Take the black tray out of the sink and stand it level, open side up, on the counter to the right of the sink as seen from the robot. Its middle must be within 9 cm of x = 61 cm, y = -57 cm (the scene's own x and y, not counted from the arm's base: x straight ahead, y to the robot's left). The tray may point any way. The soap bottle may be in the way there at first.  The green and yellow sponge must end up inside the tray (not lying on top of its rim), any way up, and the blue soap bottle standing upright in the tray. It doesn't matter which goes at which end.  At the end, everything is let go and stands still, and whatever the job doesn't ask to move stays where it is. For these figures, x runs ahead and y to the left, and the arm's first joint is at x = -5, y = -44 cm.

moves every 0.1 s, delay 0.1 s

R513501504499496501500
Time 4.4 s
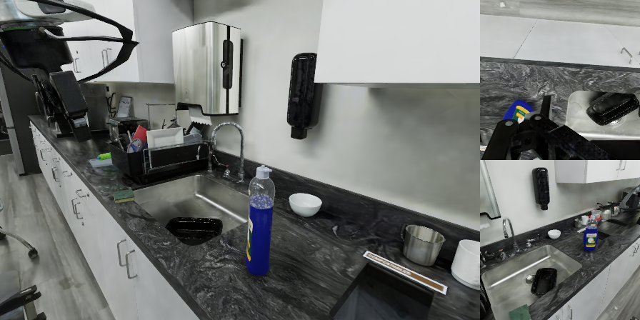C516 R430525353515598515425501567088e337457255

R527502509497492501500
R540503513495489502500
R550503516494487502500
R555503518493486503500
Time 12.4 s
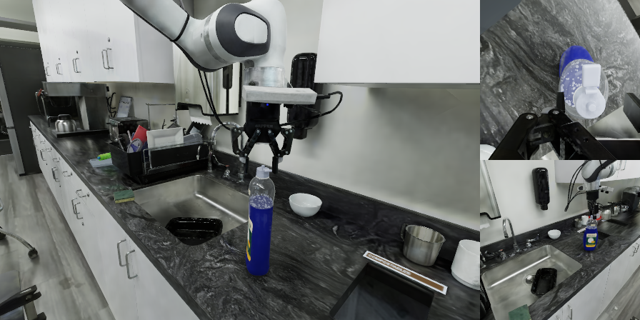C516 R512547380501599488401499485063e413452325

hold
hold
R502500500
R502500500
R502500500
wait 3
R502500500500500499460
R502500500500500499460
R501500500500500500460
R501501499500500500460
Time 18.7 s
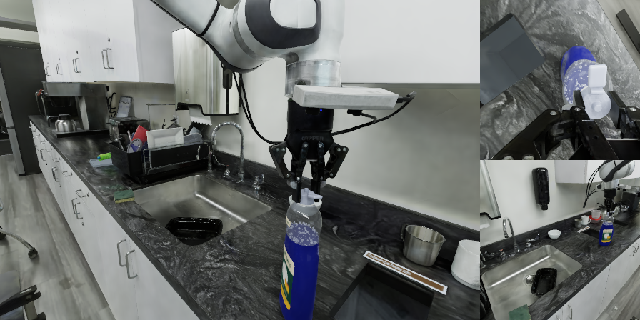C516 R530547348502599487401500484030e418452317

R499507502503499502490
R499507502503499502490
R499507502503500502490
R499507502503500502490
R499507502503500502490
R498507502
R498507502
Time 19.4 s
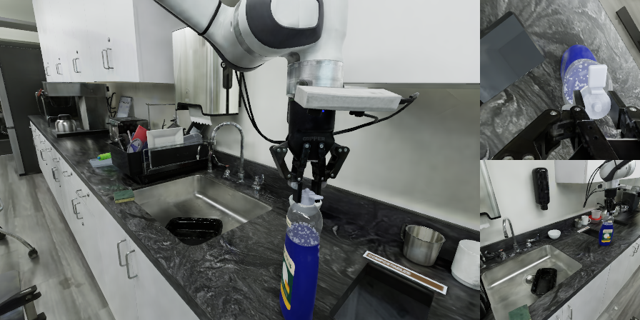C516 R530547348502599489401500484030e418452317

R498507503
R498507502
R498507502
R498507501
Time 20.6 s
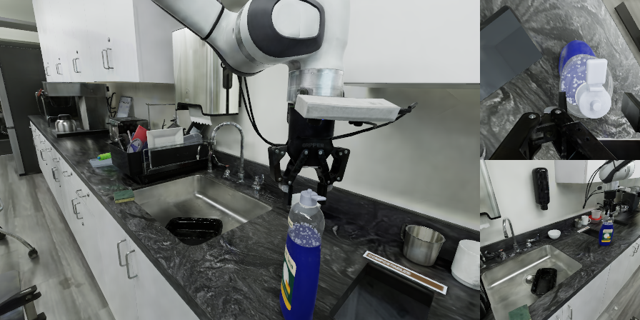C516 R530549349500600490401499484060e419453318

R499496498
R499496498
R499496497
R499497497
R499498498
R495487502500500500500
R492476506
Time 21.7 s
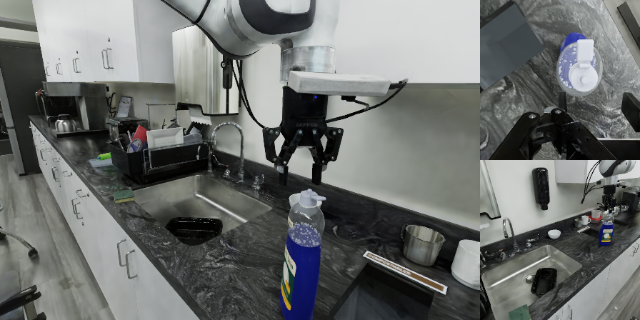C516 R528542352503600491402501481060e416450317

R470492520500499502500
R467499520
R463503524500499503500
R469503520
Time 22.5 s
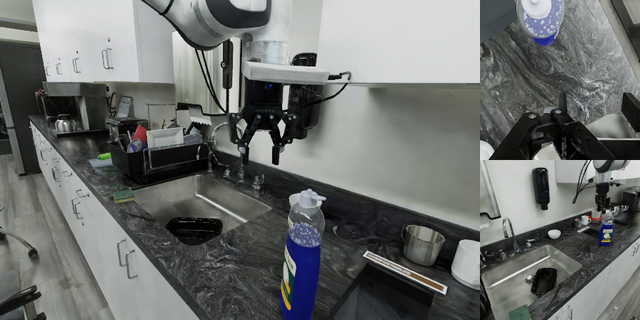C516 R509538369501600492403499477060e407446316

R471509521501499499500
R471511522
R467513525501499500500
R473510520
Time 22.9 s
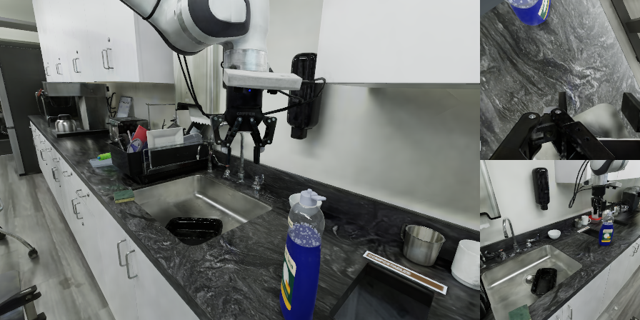C516 R502540376501600492403499475060e404444316

R472511521501499500500
R472512522
R469514525501499499500
R474512520
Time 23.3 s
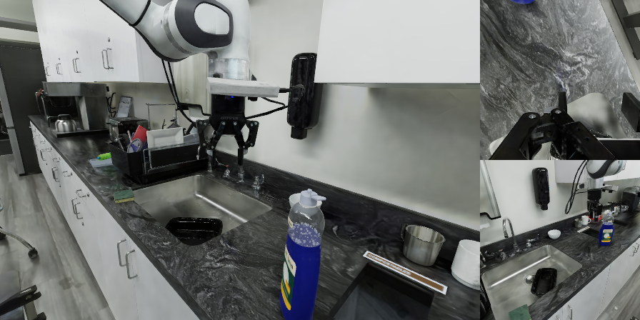C516 R492544384500600493404498473060e401443317

R473513521501499499500
R473514522
R470515525501499500500
R476512520
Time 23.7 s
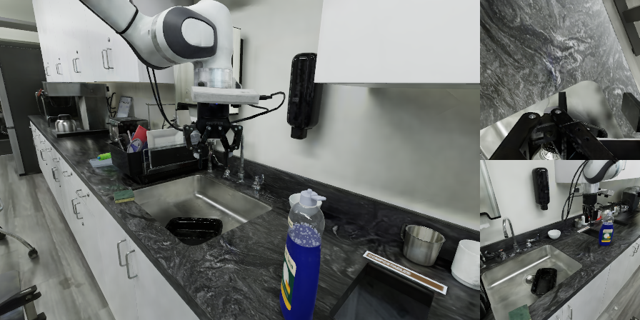C516 R484547391501600493404499471060e399443318

R475513521501499500507
R474514523501500500507
R470516526501500500506
R475513521
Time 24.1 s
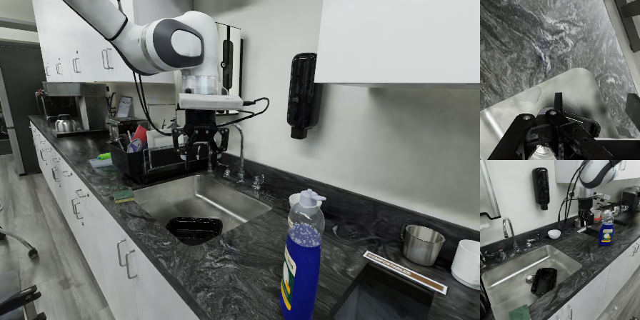C516 R474551399501600494405499468067e398443320

R474514523501500500500
R474515524501499500500
R471518527
R477516523
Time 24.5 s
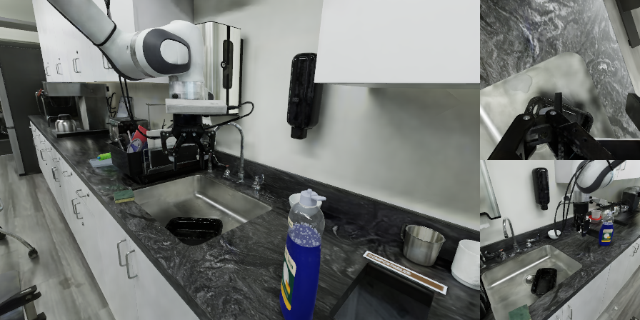C516 R465555405501600495406499466067e396443321

R477517525500500500506
R476518526500500500506
R473520530501499500505
R479518525
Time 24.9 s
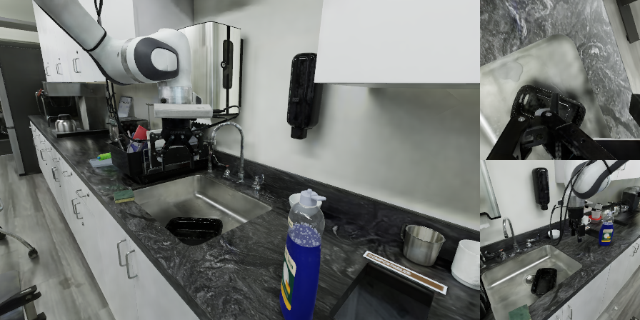C516 R457557411501600495407499465073e395444323

R478519526500500500514
R477520527500500500514
R473521530500500500514
R479518526500500501506
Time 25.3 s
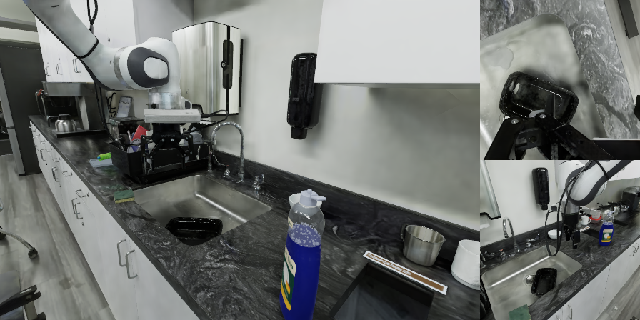C516 R447562419501600496407500462085e394445326

R478518528500500501500
R479519530500500500500
R475520534501499500500
R481517530
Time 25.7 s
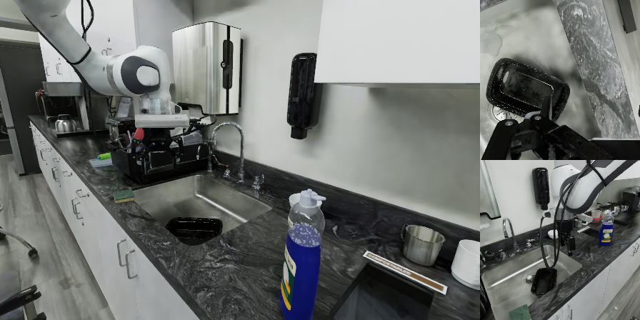C516 R438566425501600496408500460088e394446330

R479518531
R479519533500500501500
R475521536
R481519531
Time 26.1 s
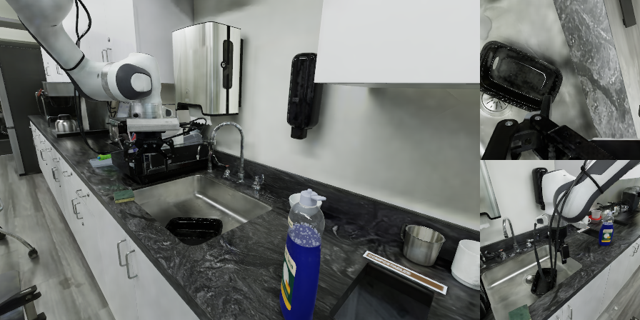C516 R431569431501600497409500458088e393448333

R480520533500500500500
R478520534
R474522537500499500500
R480519532
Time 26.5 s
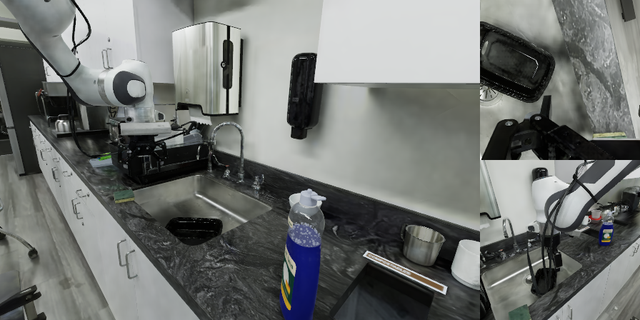C516 R422573438501600498410500457088e393451338

R479521533500500501500
R478521534501500501500
R475523537
R480521531
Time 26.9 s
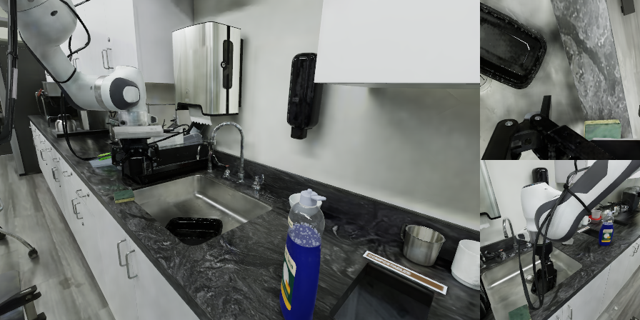C516 R412577446501600498411500454088e392455344

R478522533500500500500
R477523534
R474524538500499500500
R479522532
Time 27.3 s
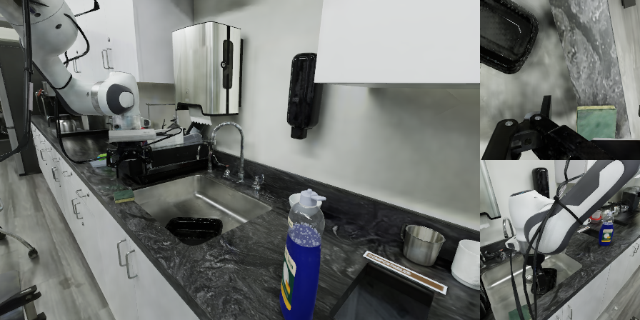C516 R405580452501600499412500453088e391458349

R478524533
R478524533500500501500
R478524533
R480523531
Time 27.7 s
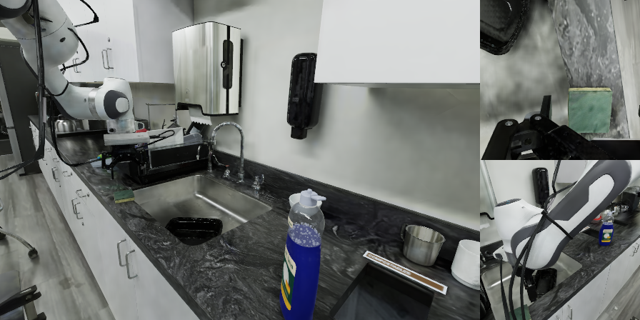C516 R395585460500600500413500451088e389464355

R484523527499500500500
R488522523
R491521520
R494519517
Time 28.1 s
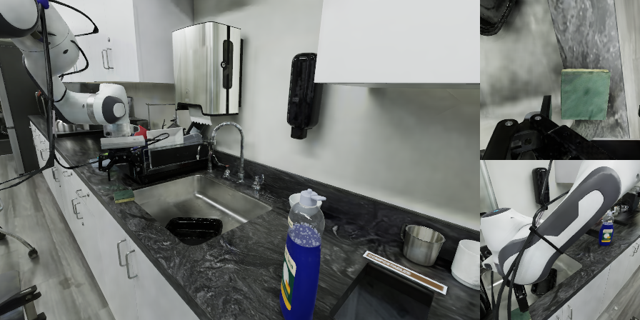C516 R389589466500600501414501449088e387469359

R496516515
R497515513499501500500
R498514511
R497514510
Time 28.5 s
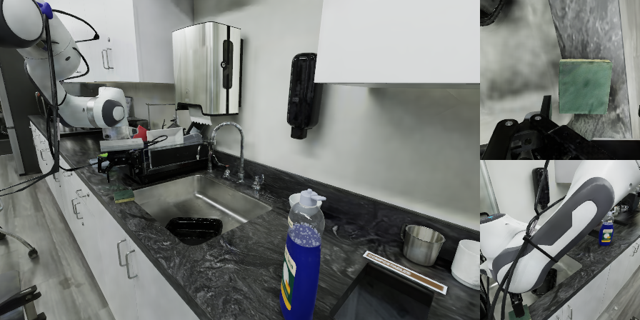C516 R387592469500600501414501449088e386472362

R497514511
R498513510
R500511508
R502510507
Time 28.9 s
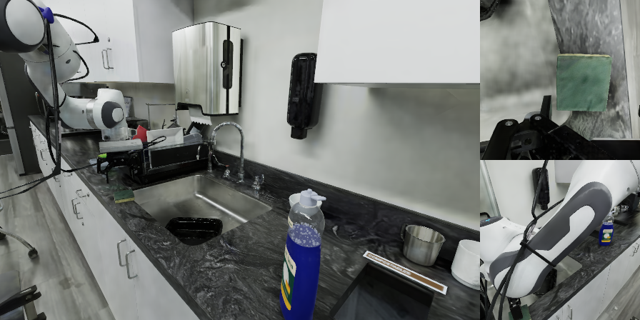C516 R385593470500600502415501448088e386473363

R503509506
R504509505
R504509504
R503508503
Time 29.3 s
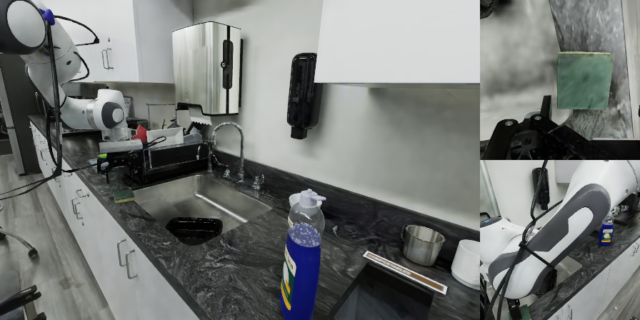C516 R385594471500600502414501449088e386475363

R503506503
R502503502
hold
R501498500
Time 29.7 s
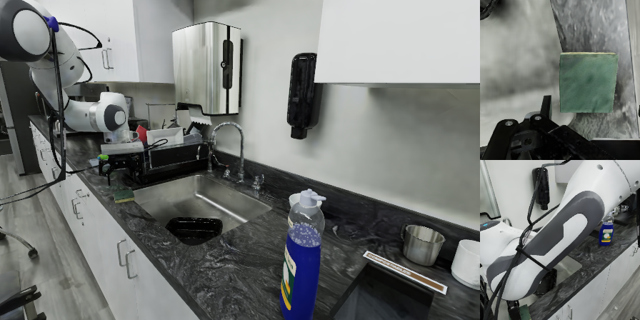C516 R385596472500600500414500450088e386477365

R501498499
R500498498
R500499498
R500499498
R500499498
R500499498
R500499498
R500499498
R500499498
R500499498
R500499498
R500499498
R500499498
R500499498
R500499498
R500498498
R500498499
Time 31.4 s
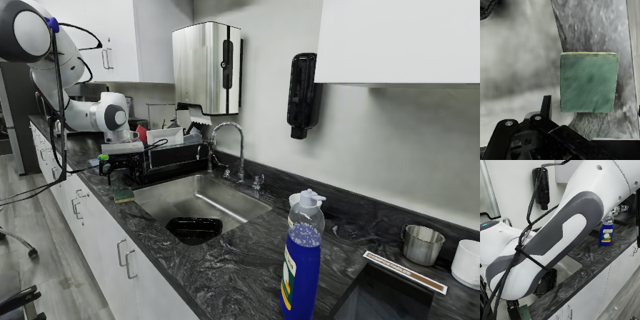C516 R385596472500600500414500450088e386477365

hold
hold
hold
hold
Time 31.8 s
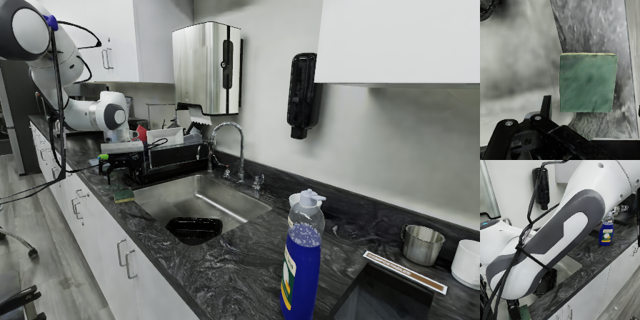C516 R385595472500600500414500450088e386477365

hold
R501511500
R502520500500499500500
R502519500
R501523503
R500525506
R499526507
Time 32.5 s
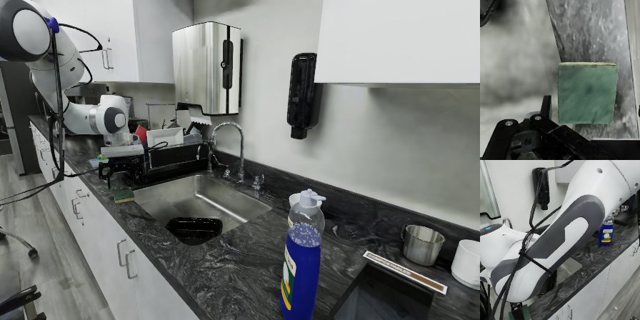C516 R386599470501600499414500449088e386477365

R499523508
R499521509
R500519509
R500517510
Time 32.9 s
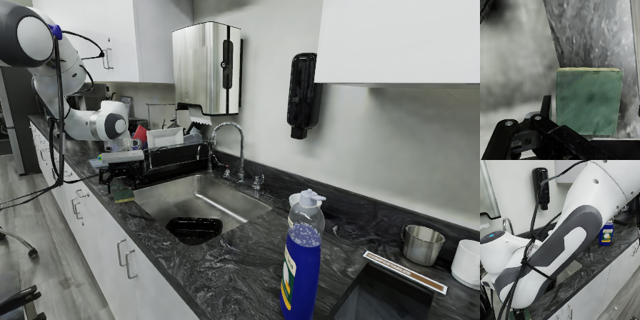C516 R386604469501600498414500449088e386479366

R500516510
R500516510
R500516511
R499514511
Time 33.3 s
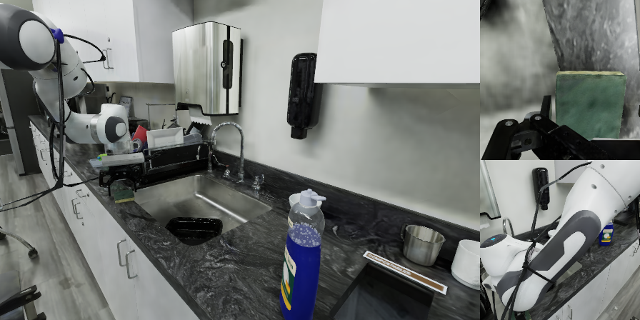C516 R386606469501600498414500449088e386481367

R499512511
R499510511
R500508512
R500508512
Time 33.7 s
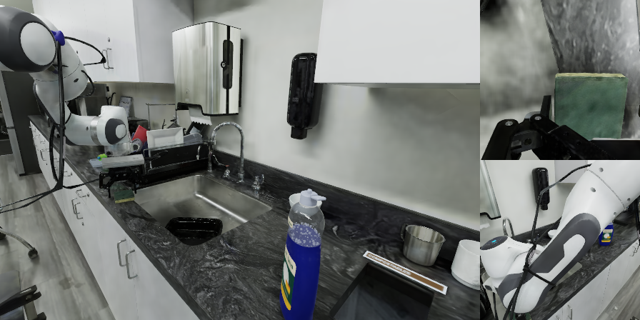C516 R386608469501600498414500449088e386481367

R500508512
R500508510
R500506508
R500504505
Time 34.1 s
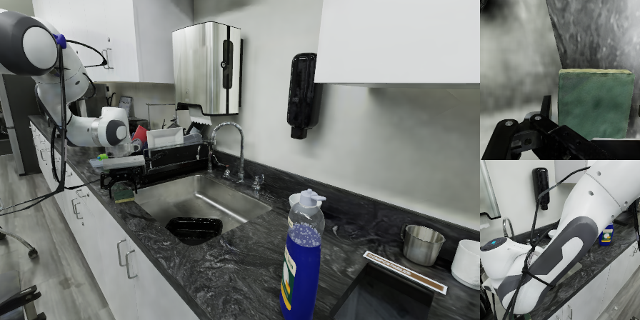C516 R386609470501600500414500449088e386483368

R500501503
hold
R499497499
R499498498
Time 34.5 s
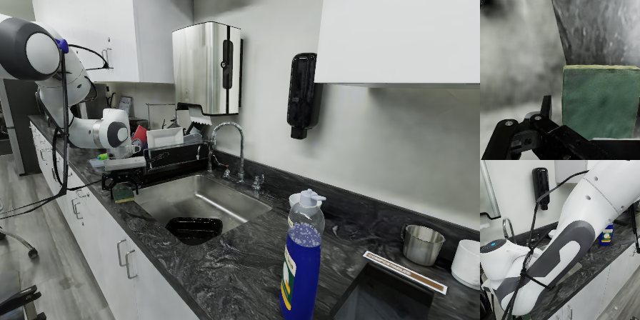C516 R386610472501600500414501449088e386485369

R499498497
R499498497
R500498497
R500498497
R500498497
R500498497
R500498497
R500498497
R500498497
R500498497
R500498497
R500499497
R500499497
R500499498
hold
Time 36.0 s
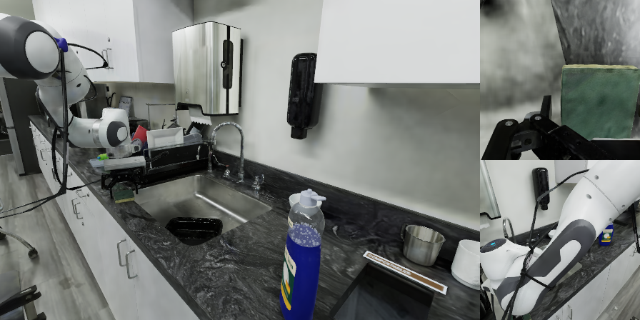C516 R386610472501600500414501449088e386484368

hold
hold
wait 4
R499501501500500501460
R499501501500500501460
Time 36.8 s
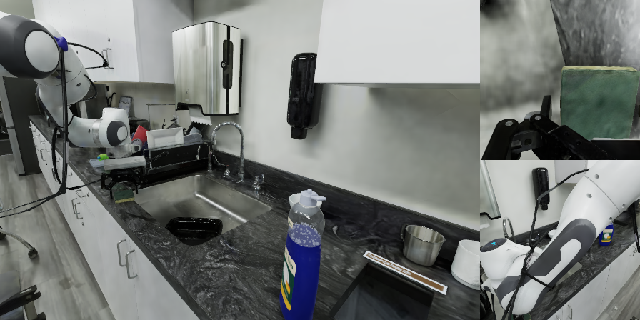C516 R386609471500600500414500449086e386484368

R500501501500500500460
R500501501500500500460
R500501501500500500460
R500501501500500500460
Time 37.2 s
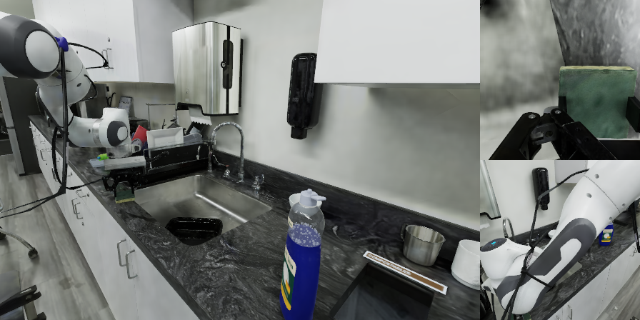C516 R386609471500600500414500449060e387484368

R500501501500500500460
R500501501500500500460
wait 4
R503489500500496500490
R506477499500491501490
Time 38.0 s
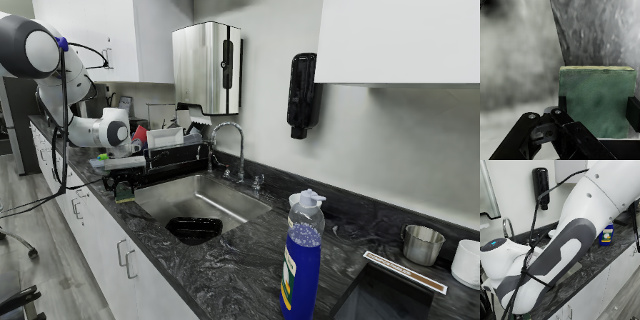C516 R386609471500600500414500448060e387483368

R520462496500484501490
R533450493500479501490
R543452490501478501490
R547459486501479500490
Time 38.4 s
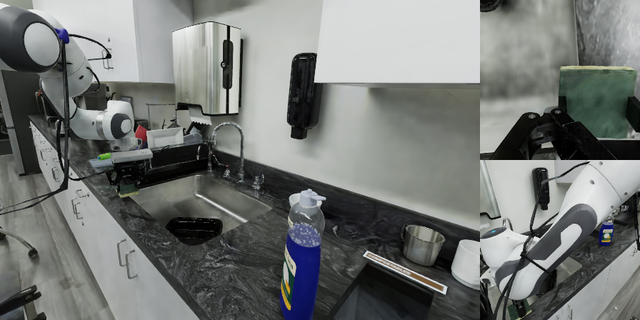C516 R390603472499600500422499438060e389481366

R543470484501481500490
R541482483500481500490
R540489483500481500490
R540493485500482500490
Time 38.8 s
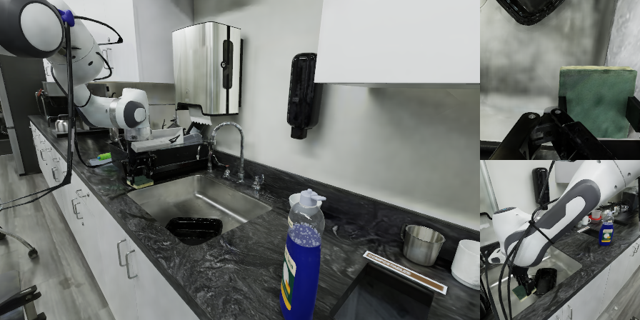C516 R406592469498600500437499422060e397475361

R542498486500482500490
R543501487501481500490
R541504488501482500490
R540511490501482500490
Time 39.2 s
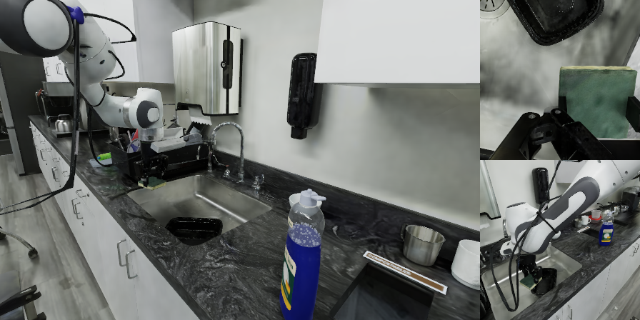C516 R418592466497600500450498413060e402474359

R540517492501481500490
R537521494501482500490
R536528497501482500490
R534532502502482500490
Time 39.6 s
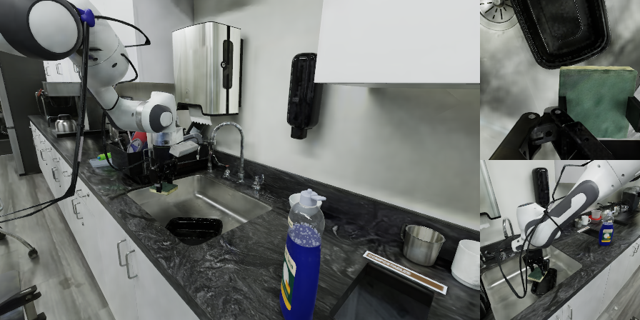C516 R432595460496600498469497405060e408476357

R531533506503483501490
R523527509503487501490
R517526511504489500490
R512523513504491500490
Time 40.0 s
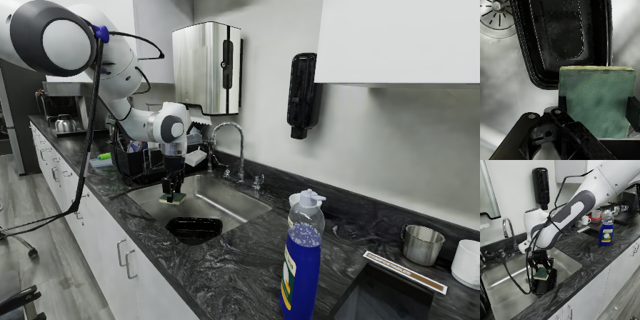C516 R440603457495600497485496401060e413482357

R509522513504492500490
R508520513503493500490
R508518512503494499490
R508516512504495499490
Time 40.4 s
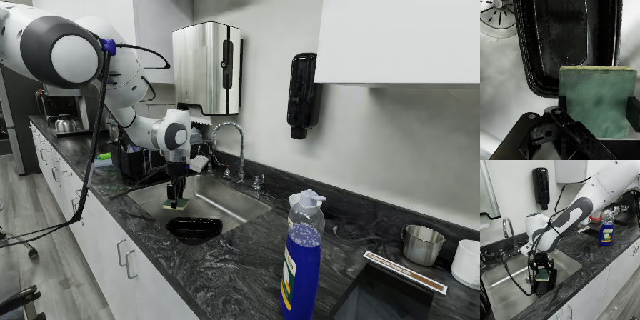C516 R442608457495600497492496400060e415485358

R507514511504495499490
R507513511504495500490
R507513510503496500490
R506512511503497500490
